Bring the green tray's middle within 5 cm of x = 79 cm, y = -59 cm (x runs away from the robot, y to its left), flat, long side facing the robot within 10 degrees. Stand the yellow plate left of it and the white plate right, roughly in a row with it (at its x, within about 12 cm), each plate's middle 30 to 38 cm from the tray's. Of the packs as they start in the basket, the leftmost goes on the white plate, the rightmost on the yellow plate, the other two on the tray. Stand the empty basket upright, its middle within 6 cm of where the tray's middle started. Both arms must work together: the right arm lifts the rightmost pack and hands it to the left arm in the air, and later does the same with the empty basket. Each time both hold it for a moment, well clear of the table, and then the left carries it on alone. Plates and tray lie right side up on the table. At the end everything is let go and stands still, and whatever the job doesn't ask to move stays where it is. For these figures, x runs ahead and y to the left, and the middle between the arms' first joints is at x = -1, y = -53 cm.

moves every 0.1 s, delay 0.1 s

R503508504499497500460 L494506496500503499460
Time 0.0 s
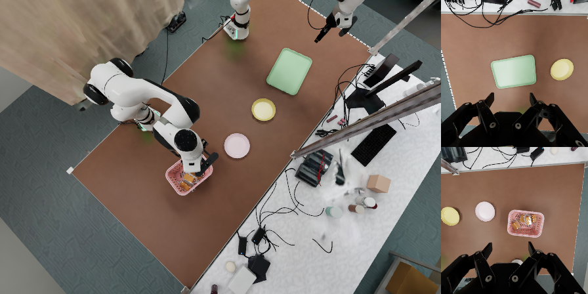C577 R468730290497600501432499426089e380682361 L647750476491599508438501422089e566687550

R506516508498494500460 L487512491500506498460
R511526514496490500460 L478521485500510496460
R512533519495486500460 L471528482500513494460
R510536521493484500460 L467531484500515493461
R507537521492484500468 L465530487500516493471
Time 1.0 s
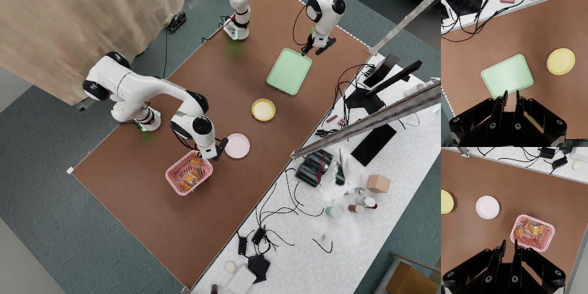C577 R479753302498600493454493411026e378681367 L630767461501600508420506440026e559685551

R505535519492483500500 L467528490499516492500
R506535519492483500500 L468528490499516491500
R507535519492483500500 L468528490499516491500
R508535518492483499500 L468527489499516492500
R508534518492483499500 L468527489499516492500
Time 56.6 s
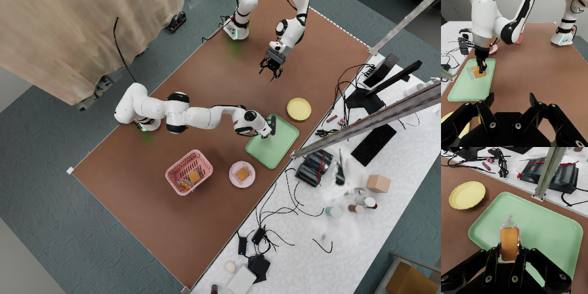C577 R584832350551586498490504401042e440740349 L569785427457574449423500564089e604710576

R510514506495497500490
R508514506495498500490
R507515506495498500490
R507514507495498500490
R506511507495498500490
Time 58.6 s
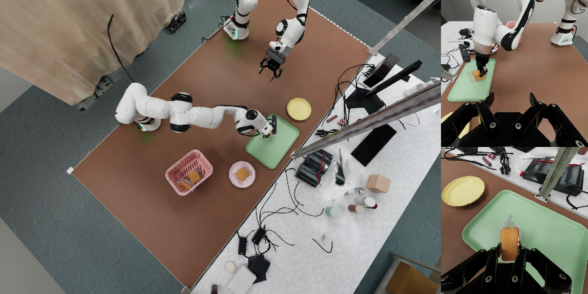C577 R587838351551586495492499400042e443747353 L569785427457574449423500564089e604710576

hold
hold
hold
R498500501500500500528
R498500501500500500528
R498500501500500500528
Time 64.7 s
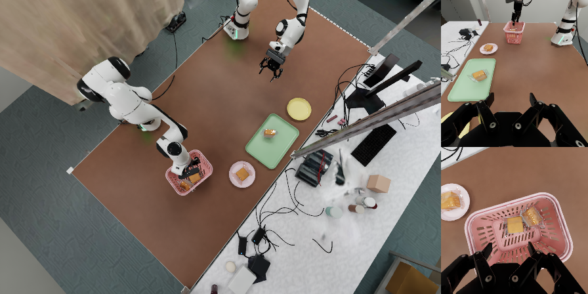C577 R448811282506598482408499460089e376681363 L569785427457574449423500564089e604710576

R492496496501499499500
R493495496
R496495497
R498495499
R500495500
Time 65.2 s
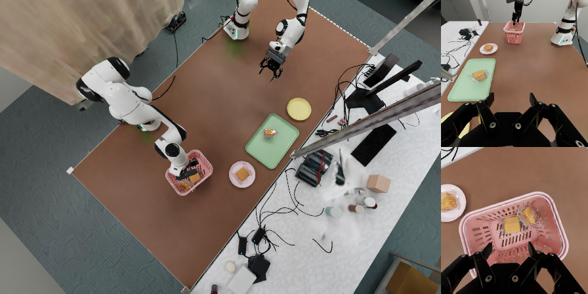C577 R446811281506598482408498461089e375681363 L569785427457574449423500564089e604710576

R501495500501498499500
R501494499501498499500
R501494499501498499500
R501495500
R501496500
R501498500
hold
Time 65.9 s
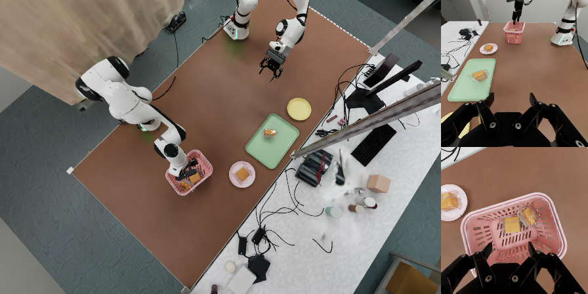C577 R445810281507598483408499460089e375681364 L569785427457574449423500564089e604710576

hold
hold
R502501499
R502501499
R502501499
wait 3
R501509498499499499500
R500518497498498499500
R500531494497497499500
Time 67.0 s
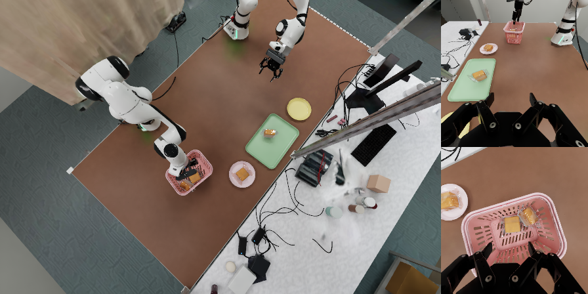C577 R446811281507598483409500460089e376681363 L569785427457574449423500564089e604710576

R500541492495497499500
R501547491495497500500
R502549491496498499500
R505549491
R507548491
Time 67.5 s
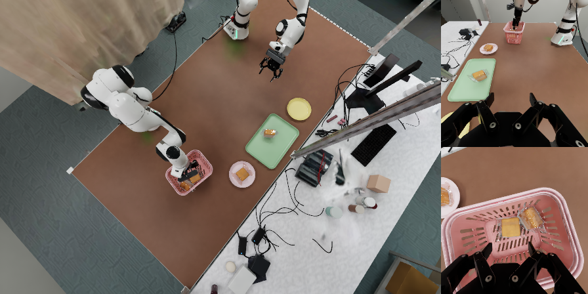C577 R446825278508598480410498456089e381684353 L569785427457574449423500564089e604710576

R508546489
R510544488
R511538489
R511532492
R511527494
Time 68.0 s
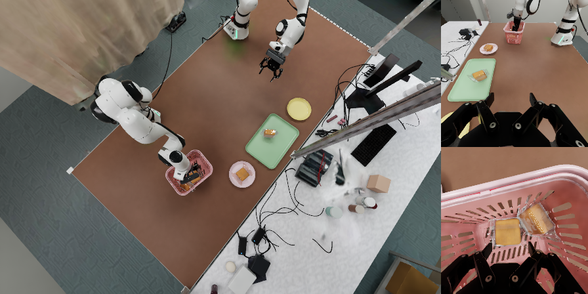C577 R446840275508598480410498456089e388690341 L569785427457574449423500564089e604710576

R510523495
R510521495
R509520496
R508515497
R507510499
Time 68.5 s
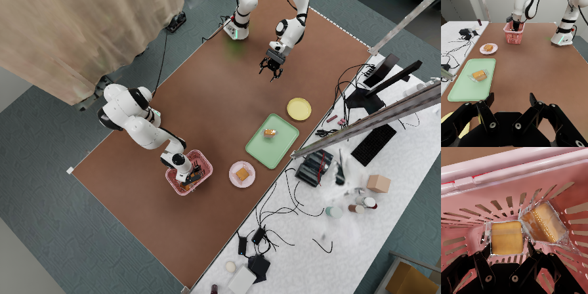C577 R447847273508598480410498456089e393694336 L569785427457574449423500564089e604710576

R506505500498500499460
R506502500498500499460
R505500501498500499460
R504501501498501499460
R502494504499501499460
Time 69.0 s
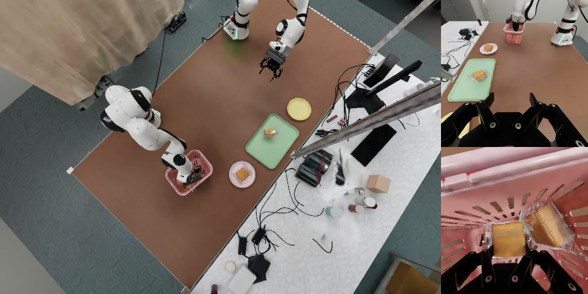C577 R448848273508598480410498456070e394695335 L569785427457574449423500564089e604710576

R500486506499501499460
R497471509500500499460
R495456512
R490440516
R484429520
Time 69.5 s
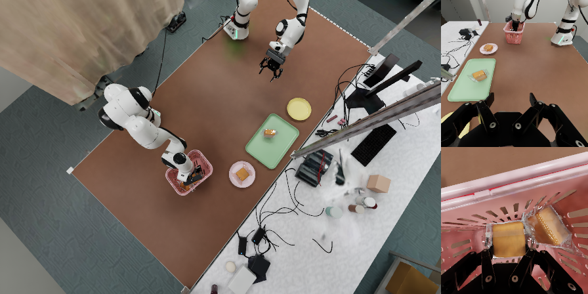C577 R450843273509597479410499457070e392693338 L569785427457574449423500564089e604710576

R480424522
R478423525
R478427526
R478432526
R480446524
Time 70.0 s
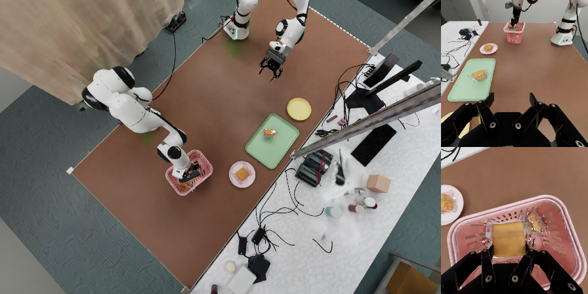C577 R448815277509597478409499458070e379683357 L569785427457574449423500564089e604710576

R482458522
R486475519
R490488516
R493496514502498500490
R494499512502498500490
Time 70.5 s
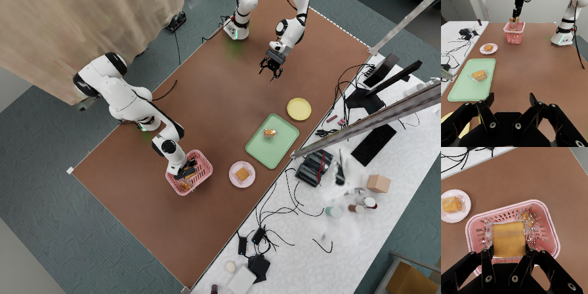C577 R445805280509597477409498459070e372680369 L569785427457574449423500564089e604710576

R495499511502498500490
R496498511502498500490
R496497509
R496497506
R496498503
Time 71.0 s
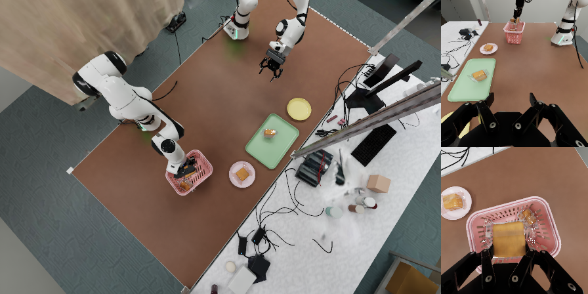C577 R445805282509597479410499457070e371680370 L569785427457574449423500564089e604710576

R497499500
R498500499
R499501498
R500501498
R501501498
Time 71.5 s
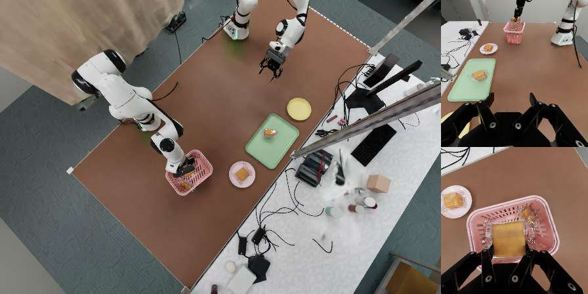C577 R443804283509597479410499457070e371680371 L569785427457574449423500564089e604710576

R501501499
R501501499
R501501499
R501501499
R501501499
R510501502500498500490
R519501505
R532501509500495500490
R542501511500495500490
R548501512500495500490
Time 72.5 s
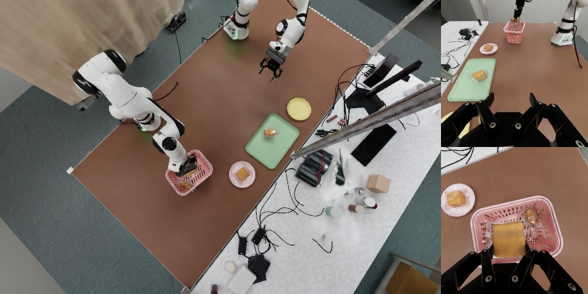C577 R448804285509597479412498453070e372680371 L569785427457574449423500564089e604710576

R551501512501495500490
R551501512501495500490
R550501511500496500490
R550502511500496500490
R549503511500496500490
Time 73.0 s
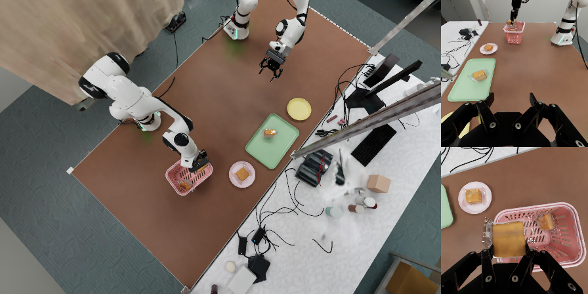C577 R466804292513597481417500444070e377681366 L569785427457574449423500564089e604710576

R549504510499496501490
R549505509499495501490
R549507509499495501490
R550508510499495501490
R550510510499495501490
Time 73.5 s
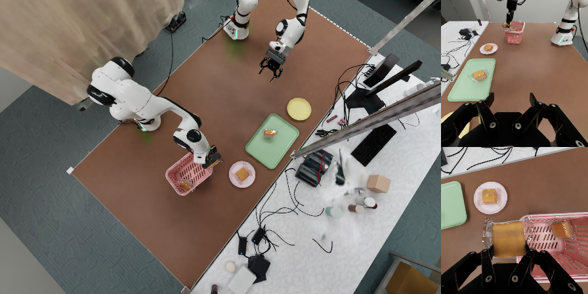C577 R483805298515597482422501437070e384683360 L569785427457574449423500564089e604710576

R550512510499495501490
R550514509499495501490
R550515509499495501490
R550517509499494501490
R550518509499494500490
